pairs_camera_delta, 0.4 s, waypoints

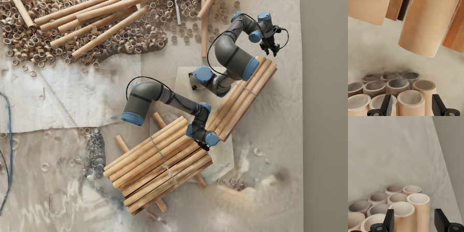R 695 -441 1494, 49 54 68, 56 40 -72, 54. L 250 130 1489, 9 -1 100, -80 -59 7, 54. Camera 1624, 1 -2 -100

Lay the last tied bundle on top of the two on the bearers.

R: position x=+5 y=+7 z=+36 grip=+1 | L: position x=+3 y=+0 z=+27 rotation rx=+0.0 ry=+0.0 rz=-0.1
